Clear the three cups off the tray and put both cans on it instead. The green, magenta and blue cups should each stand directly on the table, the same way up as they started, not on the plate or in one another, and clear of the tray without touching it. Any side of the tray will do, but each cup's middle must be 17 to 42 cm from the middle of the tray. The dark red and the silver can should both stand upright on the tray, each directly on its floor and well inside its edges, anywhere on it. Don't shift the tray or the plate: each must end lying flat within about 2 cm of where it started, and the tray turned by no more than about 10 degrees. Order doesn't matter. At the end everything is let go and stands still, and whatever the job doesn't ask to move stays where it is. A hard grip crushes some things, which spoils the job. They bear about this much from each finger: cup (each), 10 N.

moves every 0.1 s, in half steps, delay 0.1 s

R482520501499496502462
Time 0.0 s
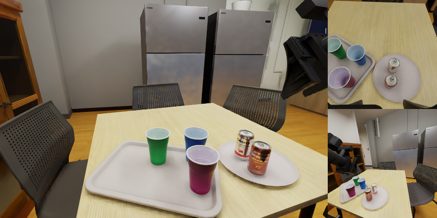C518 R575522341474566570594500535073

R462538504499492504462
R444562505497486508475
R433582503491482508500
R435584504491482508509
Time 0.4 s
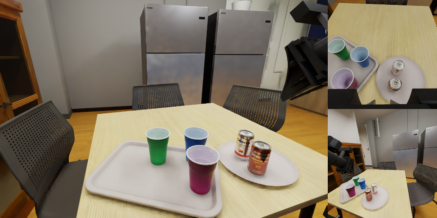C518 R570525341470565570592502539031

R431582506492482511500
R428578506493480512500
R430574507495478514500
R429576505495478514500
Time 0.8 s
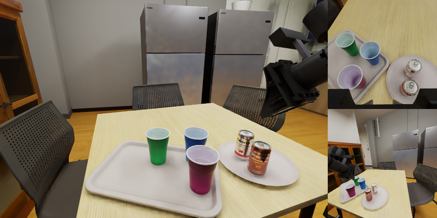C518 R561536342461566564588507547035

R433572503495480514500
R437566501493480512500
R447556501494484511500
R456548499496488509500
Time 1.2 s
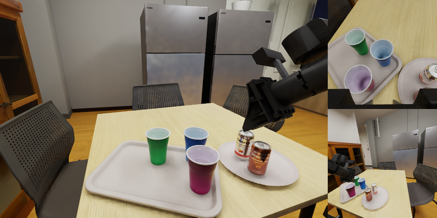C518 R552545344451564559583512555035

R462546494495490506500
R469544492495492504500
R474544491493492502500
R480544490492494501500
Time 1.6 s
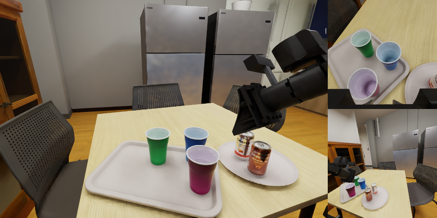C518 R547548345446562558580515558035

R481544488492494501500
R484546485493494500500
R482546484491494498500
R486544485491496498500
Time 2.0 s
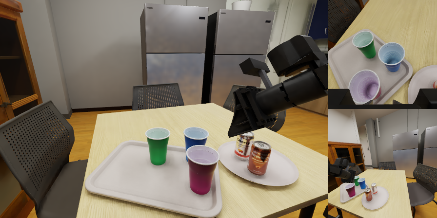C518 R545550346445561557579516560035

R491538486491496498500
R496534485491498498500
R498532483491498498500
R498534483491498498500
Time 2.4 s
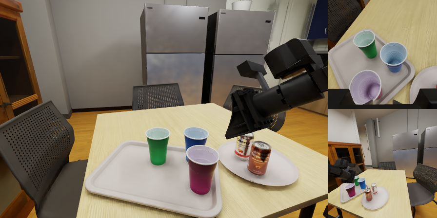C518 R543551346444560557578516560035

R499534482490498497500
R499530484491498498500
R498520489494498498500
R499510494
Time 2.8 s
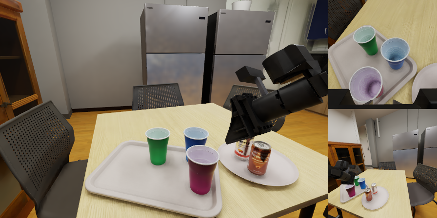C518 R543554344444563554578517560035

hold
hold
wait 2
R478500519497500498500
R454500538495500494500
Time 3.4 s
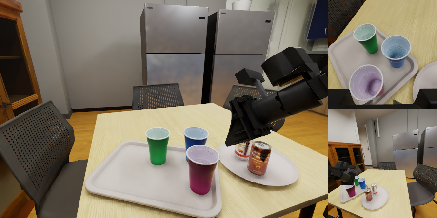C518 R543556343444563553578518561035

R457494538495500494500
R464506535498502493500
R481520528498504493500
R483536530494504491500
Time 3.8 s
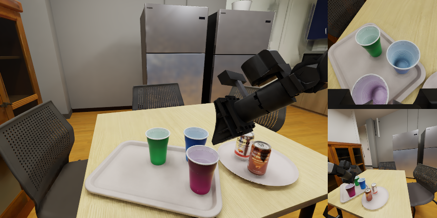C518 R535557348444566550576518562035

R486528525496504492500
R490516523499504494500
R493504520
R494504521502504497500
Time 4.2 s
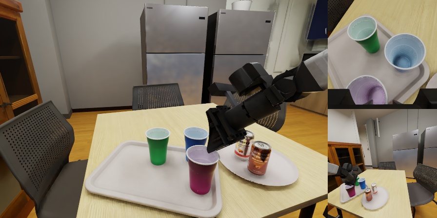C518 R533565350447570547577518561035

R493508520
R493506520
R492502521506502499500
R493498522506502499500
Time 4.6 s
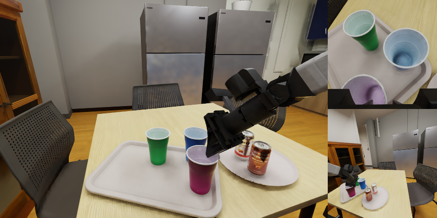C518 R533569350448572545578518560035

R492500524506502499500
R493496522506502499500
R492488521507502500500
R492482521509502502500
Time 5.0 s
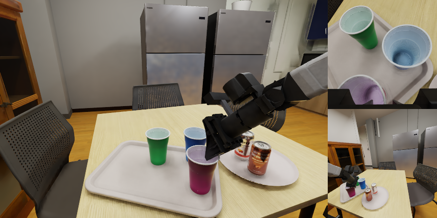C518 R533572350449574544578518560035

R493480522509502502500
R494480521509504502500
R494482521507502500500
R495484516507502500500
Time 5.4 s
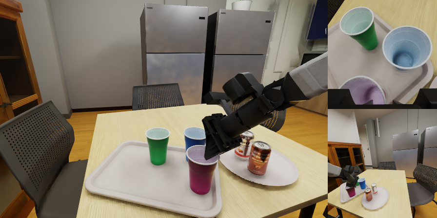C518 R532571351449573545578518560035

R497490510
hold
hold
hold
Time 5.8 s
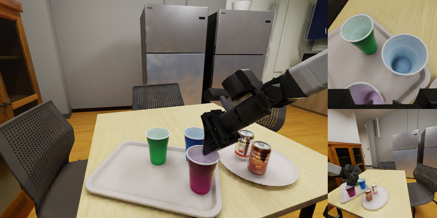C518 R532569353449571548578516560035

hold
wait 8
R501502498498500499472
R501502498498500499472
R501502498498500499485
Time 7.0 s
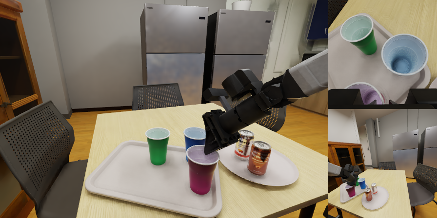C518 R532569353449571548578516560013

hold
hold
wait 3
R501460498
R501418498
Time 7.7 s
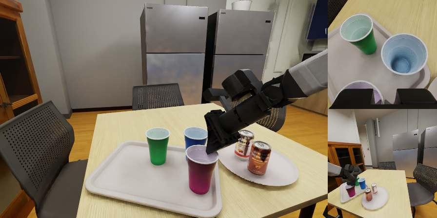C518 R532569353449572548579516560005

R499420502
R498430503505500504500
R501452498506500505500
R502470497
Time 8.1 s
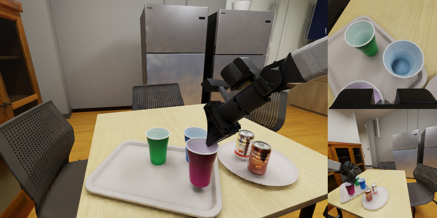C518 R532563353450573546579516559005

R501472498
R499470502505500504500
R499472502506500505500
R498478503505500504500
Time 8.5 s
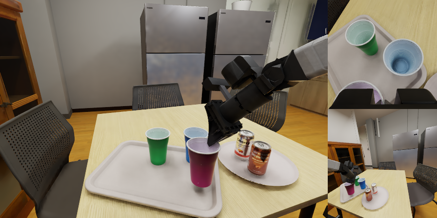C518 R532561353450573546579516559005

R498486503
R498498503
hold
hold
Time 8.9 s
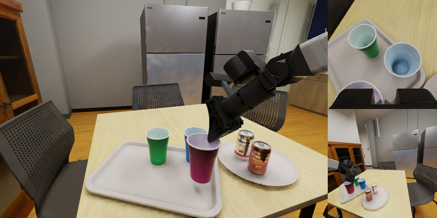C518 R532559353449572547579516560005

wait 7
R474494488502496501500
R447490473500492500500
R450490473500492500500
R441494466498490499500
R446506462495490496500
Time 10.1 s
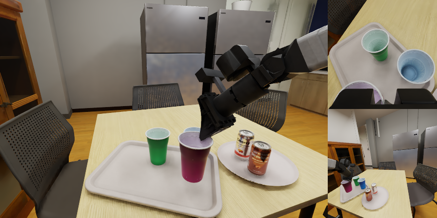C518 R524555350445570546574515565005

R439510457494488495500
R457516463492492494500
R455518459491490496500
R454520458492490494500
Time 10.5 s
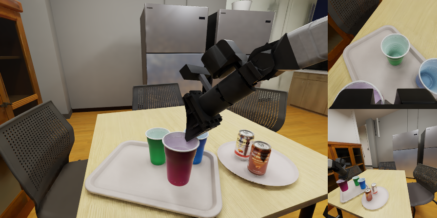C518 R513553344441569543569515571005

R440520453492486494500
R454520461492488494500
R454520458492488494500
R453522460492488494500
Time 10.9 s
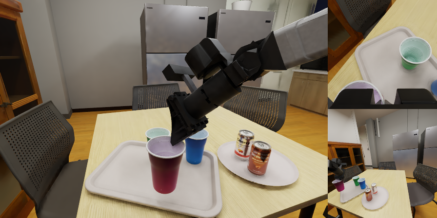C518 R503553338438569538562515577005

R441524456492484494500
R454524461492486494500
R452526454492486494500
R452528454493486492500
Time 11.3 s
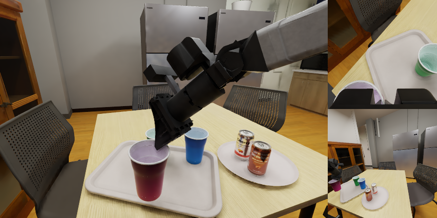C518 R494553333435568533556515581005

R439528452493484492500
R455528459493486492500
R466546462493488492500
R480560470493490492500
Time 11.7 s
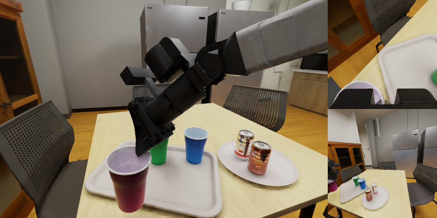C518 R483553327432568527549515586005

R478568476493492492500
R474564481495492494500
R478552483497492498500
R483538490
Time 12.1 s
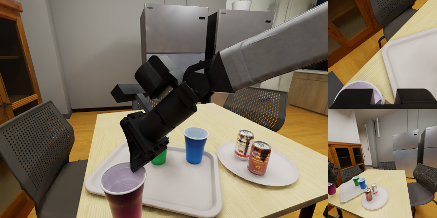C518 R481562324434572523547515587005

R488530496
R494532498
R501542496
R506554492496498495500
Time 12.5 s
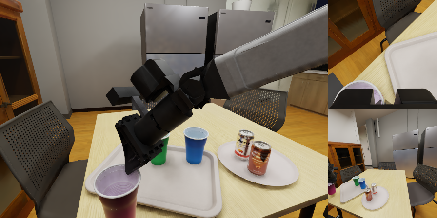C518 R478562324432569523546515588005

R508560489495498494500
R508560489496498492500
R510552490496498492500
R508542489495498494500
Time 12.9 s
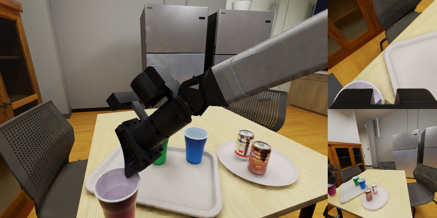C518 R477565324432569523545515588005

R510536490496498495500
R510536490496498495500
R510536490495498494500
R510536490495498494500
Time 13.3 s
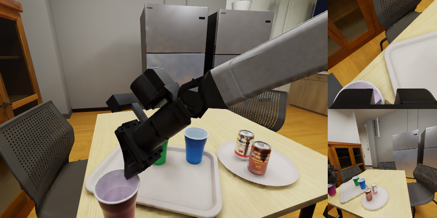C518 R477566324432569523545515588005

R510532490495500494500
R509524492496500495500
R504512495
hold
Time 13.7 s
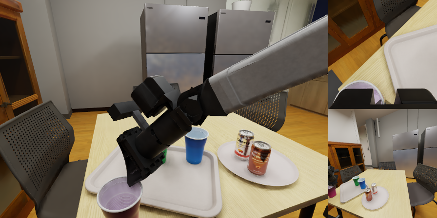C518 R479570323433571522546516588005

hold
hold
R501502498500500500530
R501502498498500499530
R501502498500500500519
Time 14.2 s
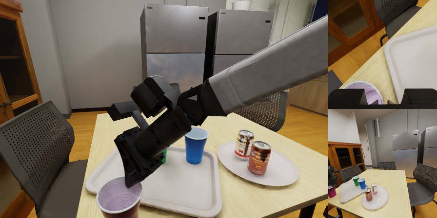C518 R479570323433571522545516588026

hold
hold
hold
R499496502
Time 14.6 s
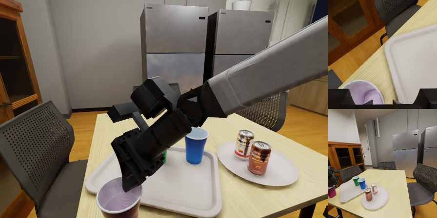C518 R479571323434572522545516588035

R499496502
R508466499
R517434498
R532406517508506499500
R545378541516512499500
R542382574526518499500
R539400599530522500500
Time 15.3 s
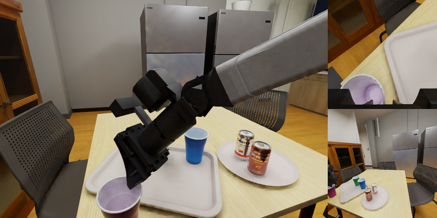C518 R482565322436573522546514587035

R540430614532526497500
R538454586524520495500
R535462583525520494500
R530464584526518495500
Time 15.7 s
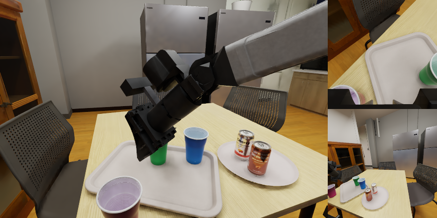C518 R487559335439570537555503583035

R526466592526520495500
R523470590525518496500
R521478586521516498500
R521482573517514498500
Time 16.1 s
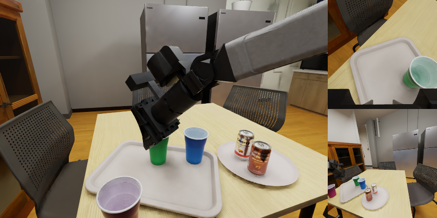C518 R490556345444568548561494579035

R515482564516512499500
R509478554516510499500
R507476550514508501500
R505476546512506501500
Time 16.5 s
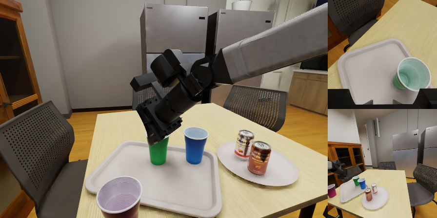C518 R492557351448567553564490577035

R507476548512506501500
R510478547512508501500
R510478547512508501500
R507480540509508502500
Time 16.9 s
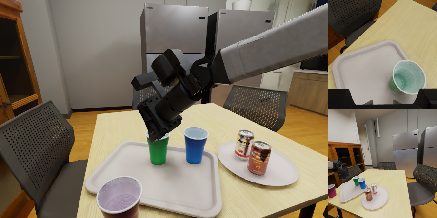C518 R492557354448566555564488576035

R505478534509506502500
R504478528509504502500
R504478525509504502500
R504478525508504503500
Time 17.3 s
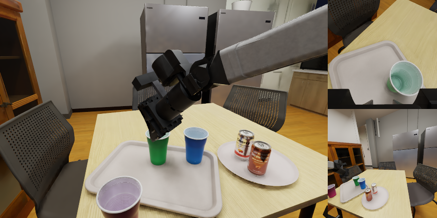C518 R493557355449566556565487575035

R504480525506504502500
R503480522506504502500
R502484517504504501500
R502496507
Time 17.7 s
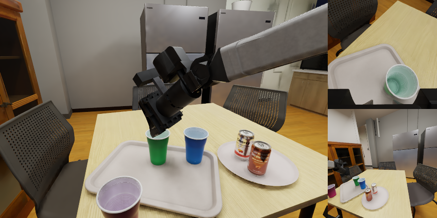C518 R493554358449563558566485574035

R501504498
R501506496
R499506494
R499506494
R499504494
R501504496
